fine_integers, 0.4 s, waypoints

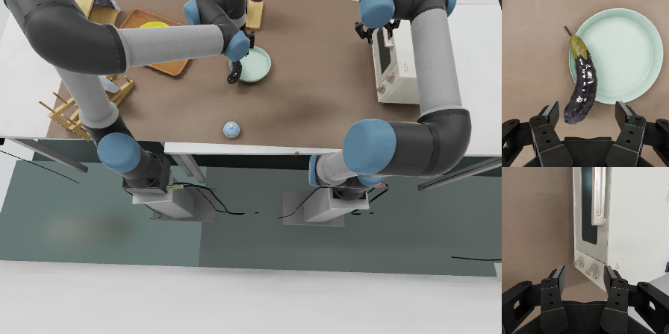R 421 -423 280, -2 -50 -87, -2 -87 50, 45. L 444 71 151, 0 0 -100, 8 -100 0, 65. Camera -280 4 1004, 29 0 -96, 3 -100 1
42057,-42330,27996,26178,-277,-164,4520,44403,7099,15150,31349,1274,23,6491

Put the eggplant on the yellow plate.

42050,-42350,27995,26179,-275,-162,4493,43851,7271,5659,31413,-1196,53,6472
